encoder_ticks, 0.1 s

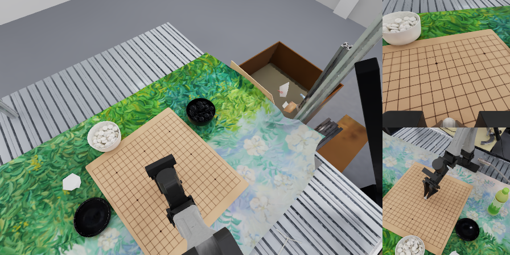R joints -8 96 33 30 1 0, 388 -60 37, 83 -14 -54, -16 -99 1, 18. Camera 150 -2 805, 39 -30 -87, -61 -79 0
1952,3141,2425,2388,2057,2048,18

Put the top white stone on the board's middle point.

1945,3147,2398,2462,2050,2046,16
